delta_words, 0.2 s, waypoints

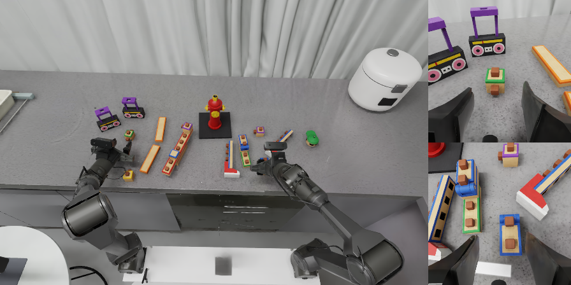R 195 794 435, -13 76 63, 99 11 7, 54. L -357 812 533, 15 38 91, 98 9 -20, 58. Camera 870, 0 83 55, 100 0 0

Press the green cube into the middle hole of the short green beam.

R right 9 down 2 near 2 tipaway 1 tipright 2 open 2 L left 8 down 14 away 4 tipnear 1 ccw 2 tipright 4 close 1
